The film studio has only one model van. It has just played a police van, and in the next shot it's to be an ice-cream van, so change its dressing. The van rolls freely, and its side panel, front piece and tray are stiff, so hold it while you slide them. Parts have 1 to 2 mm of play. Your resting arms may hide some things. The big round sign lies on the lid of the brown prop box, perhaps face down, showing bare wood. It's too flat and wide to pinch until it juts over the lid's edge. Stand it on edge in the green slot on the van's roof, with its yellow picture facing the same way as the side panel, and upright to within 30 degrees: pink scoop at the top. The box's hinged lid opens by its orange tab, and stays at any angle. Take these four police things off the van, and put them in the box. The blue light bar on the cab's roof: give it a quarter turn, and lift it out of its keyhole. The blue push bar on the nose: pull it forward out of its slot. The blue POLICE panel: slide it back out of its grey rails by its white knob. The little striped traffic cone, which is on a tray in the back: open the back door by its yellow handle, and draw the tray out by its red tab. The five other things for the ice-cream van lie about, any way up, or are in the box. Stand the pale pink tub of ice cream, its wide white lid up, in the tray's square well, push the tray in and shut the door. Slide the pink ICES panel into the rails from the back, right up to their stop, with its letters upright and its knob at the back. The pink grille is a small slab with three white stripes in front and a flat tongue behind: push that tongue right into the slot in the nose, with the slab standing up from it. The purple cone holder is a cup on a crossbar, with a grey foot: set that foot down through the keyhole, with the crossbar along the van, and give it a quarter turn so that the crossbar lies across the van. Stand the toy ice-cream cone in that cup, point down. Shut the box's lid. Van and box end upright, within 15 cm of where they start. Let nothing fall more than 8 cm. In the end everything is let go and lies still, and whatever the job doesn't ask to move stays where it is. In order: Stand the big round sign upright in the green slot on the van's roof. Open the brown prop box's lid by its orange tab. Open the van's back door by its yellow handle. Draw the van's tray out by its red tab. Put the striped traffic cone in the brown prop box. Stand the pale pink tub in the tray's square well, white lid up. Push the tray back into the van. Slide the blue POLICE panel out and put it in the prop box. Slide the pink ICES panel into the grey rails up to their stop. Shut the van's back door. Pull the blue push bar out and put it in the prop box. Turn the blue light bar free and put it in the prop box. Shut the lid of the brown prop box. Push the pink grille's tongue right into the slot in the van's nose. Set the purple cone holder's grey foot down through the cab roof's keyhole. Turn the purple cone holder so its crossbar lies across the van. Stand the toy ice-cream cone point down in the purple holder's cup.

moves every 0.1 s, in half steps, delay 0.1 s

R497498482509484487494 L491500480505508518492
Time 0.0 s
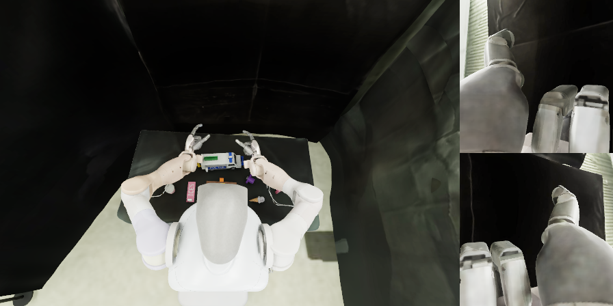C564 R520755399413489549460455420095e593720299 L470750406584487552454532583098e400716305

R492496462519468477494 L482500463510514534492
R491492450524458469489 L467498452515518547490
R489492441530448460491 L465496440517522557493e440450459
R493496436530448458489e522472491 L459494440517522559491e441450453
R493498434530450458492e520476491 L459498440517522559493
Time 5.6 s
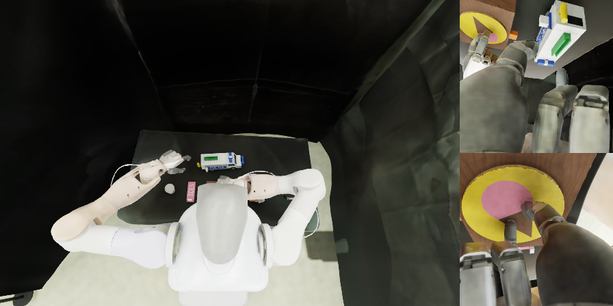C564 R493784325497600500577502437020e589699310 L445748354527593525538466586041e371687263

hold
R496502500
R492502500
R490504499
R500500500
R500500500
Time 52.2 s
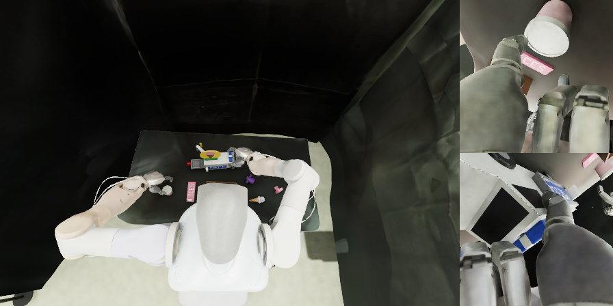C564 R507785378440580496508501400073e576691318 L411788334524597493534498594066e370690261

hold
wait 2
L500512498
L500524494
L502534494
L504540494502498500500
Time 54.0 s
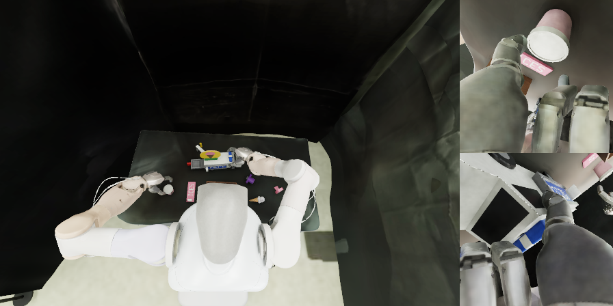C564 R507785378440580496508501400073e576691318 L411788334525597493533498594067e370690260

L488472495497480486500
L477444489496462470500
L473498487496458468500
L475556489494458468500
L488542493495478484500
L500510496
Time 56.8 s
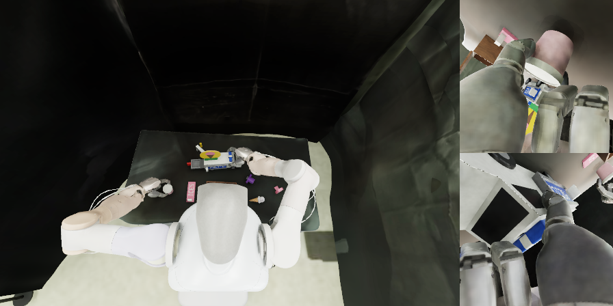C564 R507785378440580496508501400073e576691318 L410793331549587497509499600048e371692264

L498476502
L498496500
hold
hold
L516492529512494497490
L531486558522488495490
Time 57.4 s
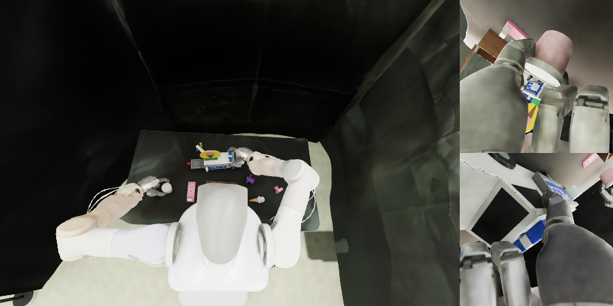C564 R507785378440580496508501400073e576691318 L411788333549587499508496600048e371691260

L554476573524486497490
L570468580524486499490
L584462570516492505490
L593458557509496510490
L593456557507496510490
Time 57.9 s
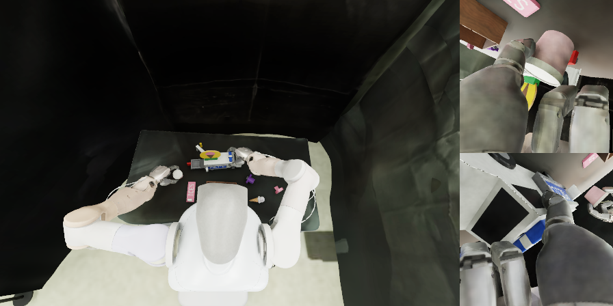C564 R507785378440580496508501400073e576691318 L428780352547586521497478597048e372693270

L593458557505498510490
L572498570488510501490
L551536585472522491490
L532540568473522487490
L517538547479518489490
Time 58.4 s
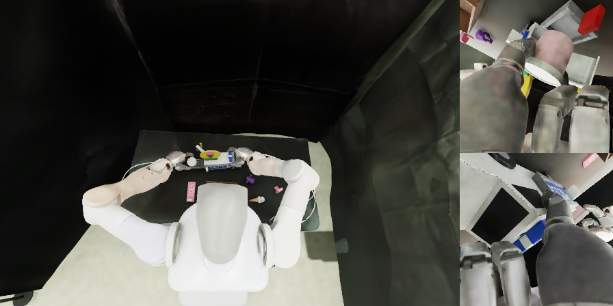C564 R507785378440580496508501400073e576691318 L446780371548588508505488599048e380695289

L507522522488510495490
L508504504
hold
hold
hold
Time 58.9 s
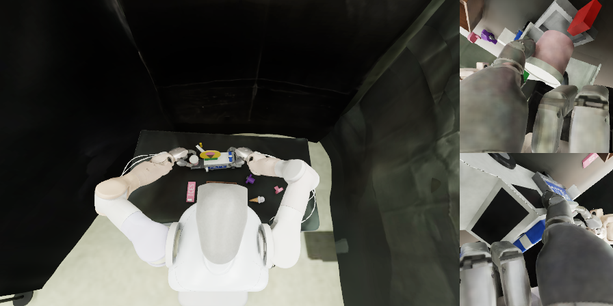C564 R507785378440580496508501400073e576691318 L448783375551586498511495599048e386699297

hold
L504510498500500498490
L506520494502498496490
L504526496
L502530500
L502516500
hold
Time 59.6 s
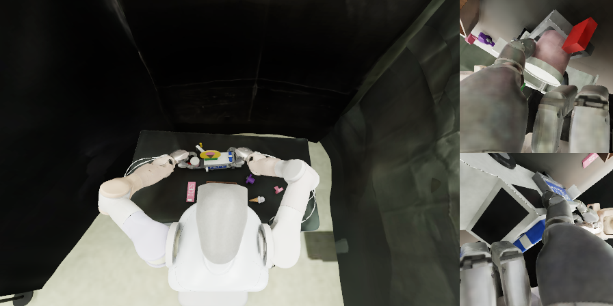C564 R507785378440580496508501400073e576691318 L448789375553585499510495599048e387702298

hold
hold
L500500500500500500529
L500500500500500500529
L500500500500500500518
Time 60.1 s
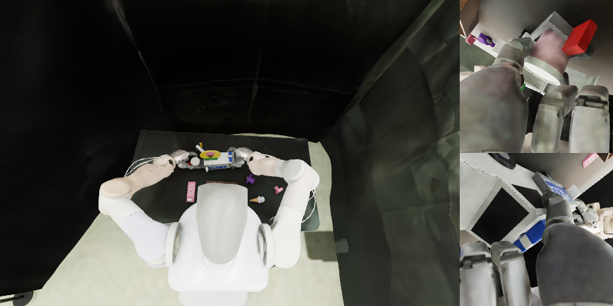C564 R507785378440580496508501400073e576691318 L449789375553585499510495599061e387702298

hold
hold
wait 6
L488480501
L476462501
L470458504
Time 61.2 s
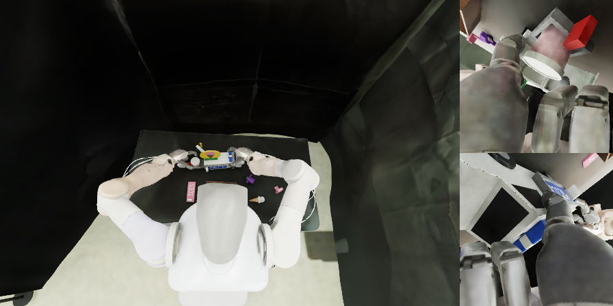C564 R507785378440580496508501400073e576691318 L447786375553585499510495599071e386701297

L472458501
L484476501500500500460
L494494500500500500460
L500500500500502500464
L500500500500500500479
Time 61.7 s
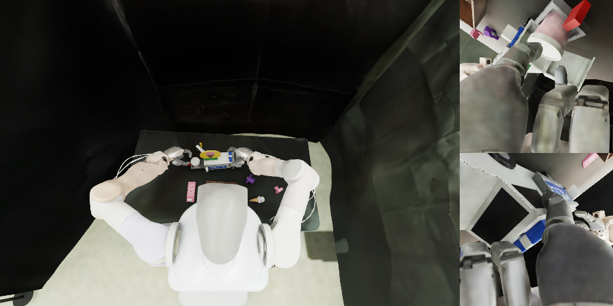C564 R507785378440580496508501400073e576691318 L443780375553585499510495599022e383697293

hold
hold
hold
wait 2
L484492497491492484500
L470484496482484469500
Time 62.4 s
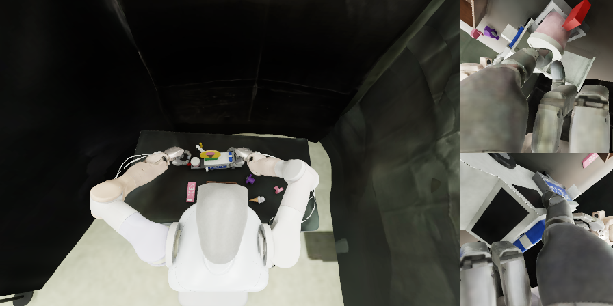C564 R507785378440580496508501400073e576691318 L443780375553585499510495599005e383697293

L462530494480476461500
L462574494478470457500
L476576491482478469500
L488560493489486481500
L496530496493494490500
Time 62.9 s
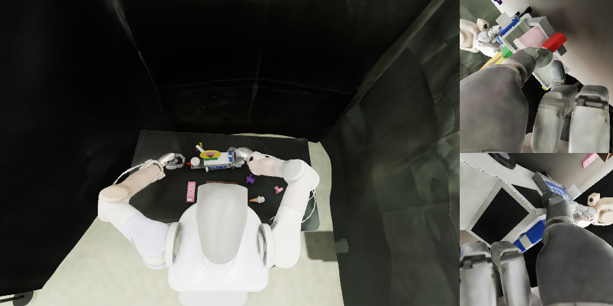C564 R507785378440580496508501400073e576691318 L433790374579561501489513599005e385708293

L502508498
hold
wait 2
L514500503
L528500507
L542500506
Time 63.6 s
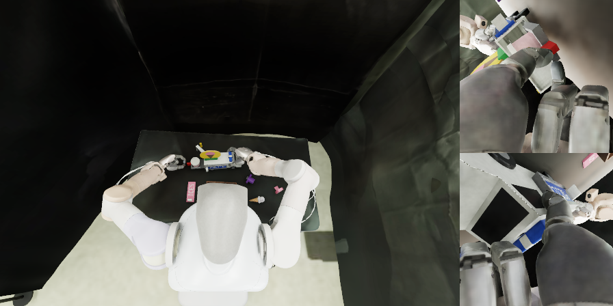C564 R507785378440580496508501400073e576691318 L435793374581559501488515598005e387711294

L550500505
L552498505
L552498505
L552500505e510514503
L552500507e510516503
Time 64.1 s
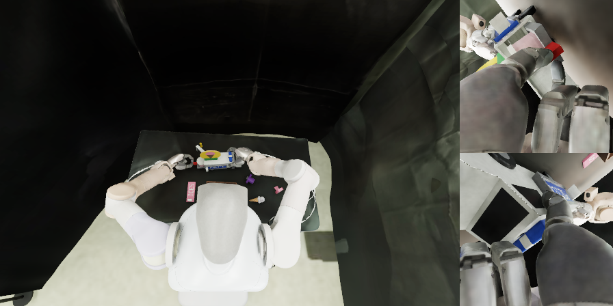C564 R507785378440580496508501400073e576691318 L448793375581559501488515598005e389712297

L546500504
L542500504
L536500502
L534500502
L526500503
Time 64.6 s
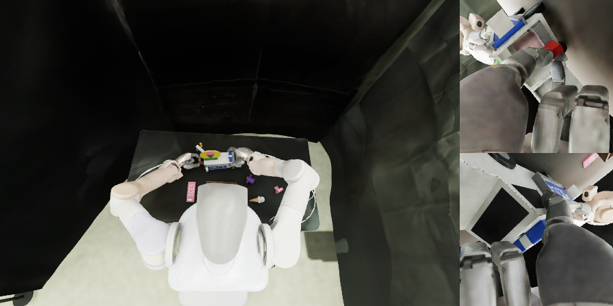C564 R507785378440580496508501400073e576691318 L459793377581559501487515598005e392714298

L518500501
L510500499
L504500500
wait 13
L486498497
L468498494
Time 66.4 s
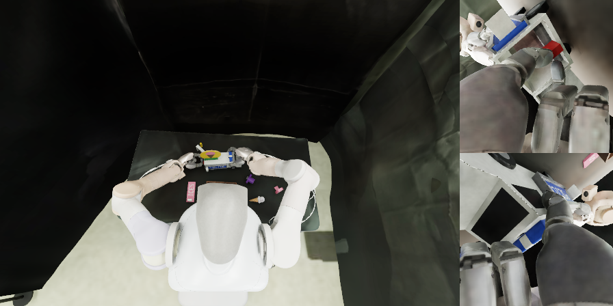C564 R507785378440580496508501400073e576691318 L462793377581559501488515598005e392714299

L475466481473490489508
L492432468447480477508
L498428468443476475512
L504436466441474475510
L506458466440476473512
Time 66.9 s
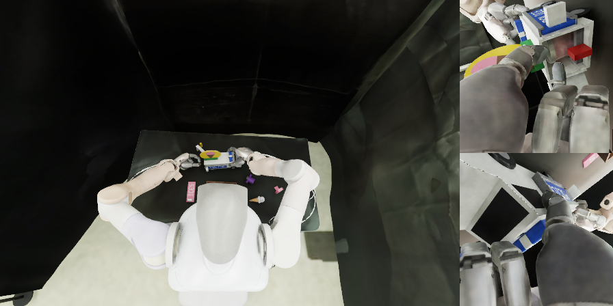C564 R507785378440580496508501400073e576691318 L460780370590543494480553582017e384707292

L506480466440476473508
L508502464439476475512
L508518464439476475509
L510540463440476473512
L510560463440476473510
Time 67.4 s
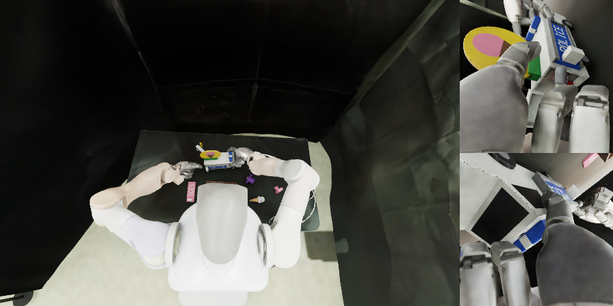C564 R507785378440580496508501400073e576691318 L462779360599515499486594532036e381706288

L508552470453482480509
L507538478465488486505
L503520490482494493500
L500506498
L498500500
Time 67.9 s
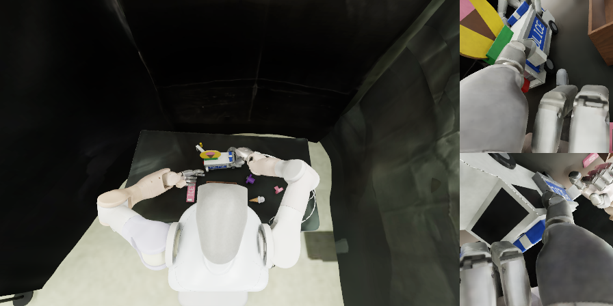C564 R507785378440580496508501400073e576691318 L464789354600503509497600499046e384711289

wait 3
L511502513
L523502527
L529500526
L527500527
L519500517
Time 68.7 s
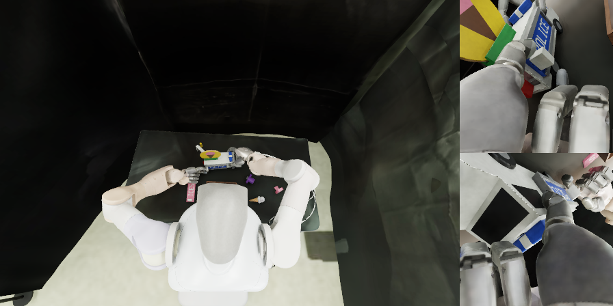C564 R507785378440580496508501400073e576691318 L469789359600503509497600499046e387713292

L512500507
L504500504500498500460
L500500502500498500460e502492508
L500500500500500500488e502492508
L500500502500500500488
